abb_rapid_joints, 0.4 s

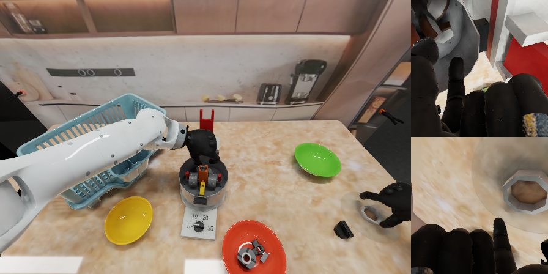R joints -74 -16 38 -59 -55 -13 -24, 403 -581 37, 0 0 -100, -100 -8 0, 72, tips -32 -111 192, -24 -191 192, -10 -141 106, 3 -138 95, 18 -131 88. L joints 25 -70 -7 -54 66 -41 14, 528 -3 120, -26 -6 -96, 47 -88 -7, 24, tips -4 137 181, -2 172 178, -14 141 92, 4 140 85, 17 139 82. Camera 170 -9 615, 70 1 -71, 1 -100 0
T_ROB_R: MoveAbsJ [-74.4,-15.9,37.5,-59.5,-55.4,-13.2,-24.5], vmax, fine, tool0;
T_ROB_R: g_MoveTo 71.7;
T_ROB_R: Set_thumb [-31.6,-110.6,192.1];
T_ROB_R: Set_index [-24.0,-190.8,191.8];
T_ROB_R: Set_middle [-9.5,-140.5,106.0];
T_ROB_R: Set_ring [3.0,-137.5,94.9];
T_ROB_R: Set_little [18.4,-130.7,87.8];
T_ROB_L: MoveAbsJ [25.0,-69.5,-7.1,-54.4,66.2,-41.2,13.6], vmax, fine, tool0;
T_ROB_L: g_MoveTo 24.5;
T_ROB_L: Set_thumb [-4.4,137.0,180.7];
T_ROB_L: Set_index [-2.5,172.0,178.2];
T_ROB_L: Set_middle [-14.4,140.5,92.0];
T_ROB_L: Set_ring [3.7,140.1,85.0];
T_ROB_L: Set_little [17.2,139.1,81.6];

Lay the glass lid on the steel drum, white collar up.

T_ROB_R: MoveAbsJ [-73.7,-18.4,37.2,-56.5,-56.9,-13.2,-25.5], vmax, fine, tool0;
T_ROB_R: g_MoveTo 74.0;
T_ROB_R: Set_thumb [-31.4,-110.8,192.1];
T_ROB_R: Set_index [-23.8,-190.6,191.8];
T_ROB_R: Set_little [18.3,-130.8,87.6];
T_ROB_L: MoveAbsJ [23.7,-67.5,-8.4,-58.3,63.4,-42.4,9.8], vmax, fine, tool0;
T_ROB_L: g_MoveTo 28.5;
T_ROB_L: Set_thumb [-3.8,137.5,180.4];
T_ROB_L: Set_index [-2.0,171.3,177.7];
T_ROB_L: Set_middle [-14.5,140.6,91.9];
